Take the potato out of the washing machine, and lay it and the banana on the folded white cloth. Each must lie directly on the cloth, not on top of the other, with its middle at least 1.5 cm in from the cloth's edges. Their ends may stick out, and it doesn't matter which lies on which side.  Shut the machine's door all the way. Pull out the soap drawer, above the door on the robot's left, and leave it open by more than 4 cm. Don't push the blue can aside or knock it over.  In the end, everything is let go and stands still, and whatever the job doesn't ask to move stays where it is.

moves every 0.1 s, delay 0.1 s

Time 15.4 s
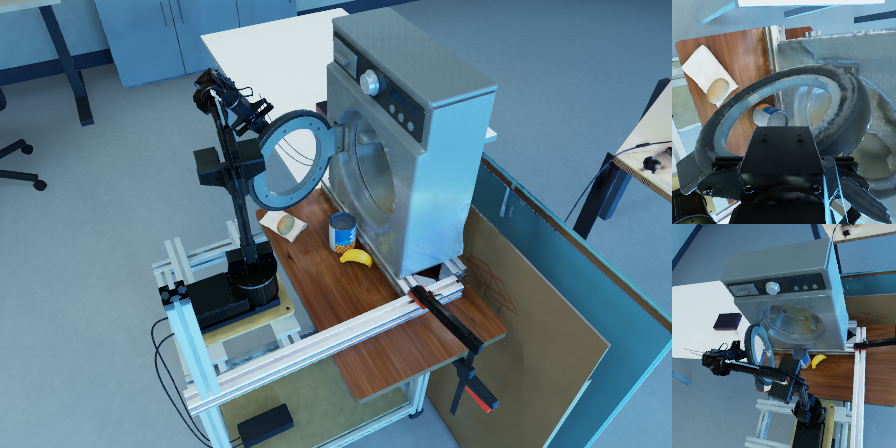C544 R466655483556581519423559475000

R528499473502498496500
R532499475503500496500
R535499478503500496500
R535499479502500496500
R538499482503500496500
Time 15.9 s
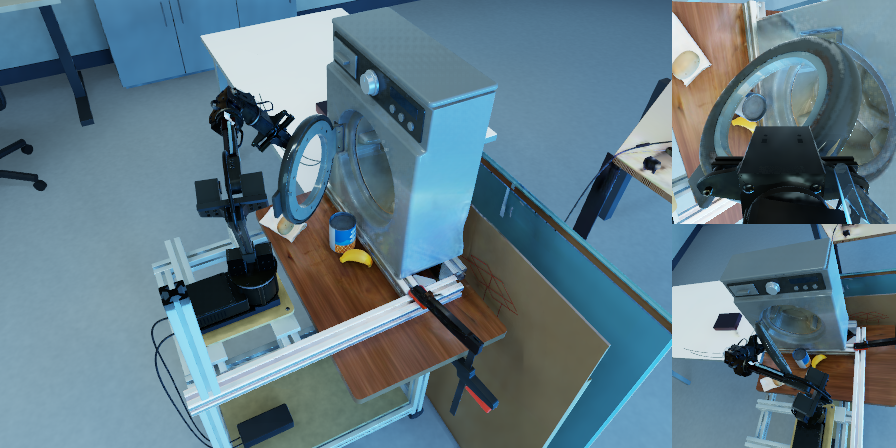C544 R479654473560576525430565472000

R539498485503500496500
R540499485503501496500
R539499489503502497500
R540500492503502497500
R537500494503501498500
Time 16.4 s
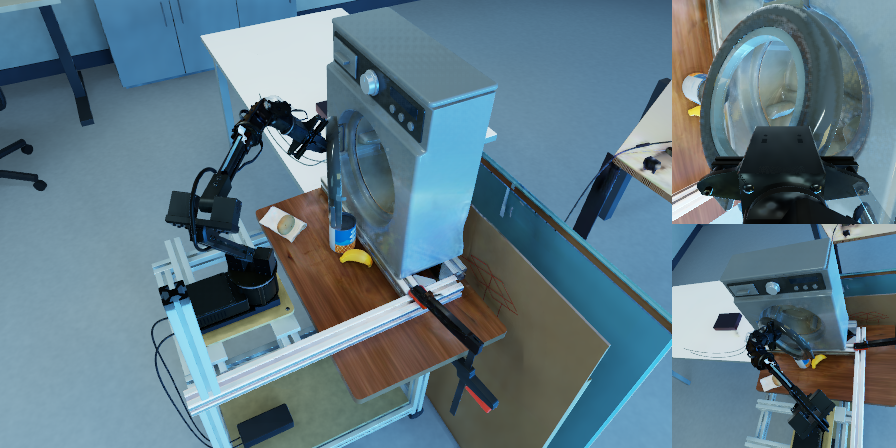C544 R498653468566569531438573471000

R524501495
R519502498501502500500
R518501502502500499500
R518502502
R515501502502501500500
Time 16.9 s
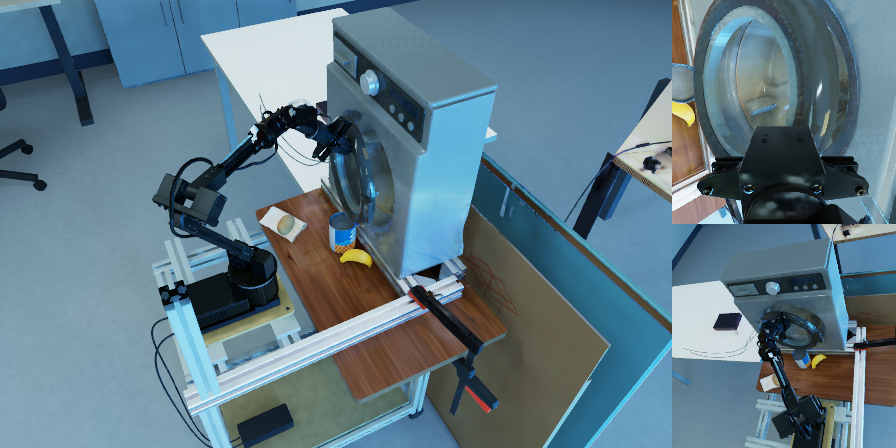C544 R510654468568566532441575471000

R513499502
R511499501502501500500
R509499500
R508499500502501500500
R509499500
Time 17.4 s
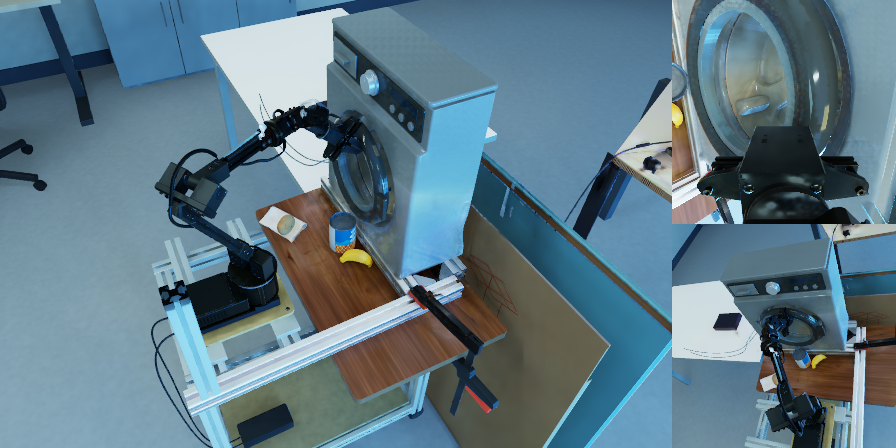C544 R514654469568565533442576471000

R509499501503500499500
R509499501
R508499501
R508499501
R508499501
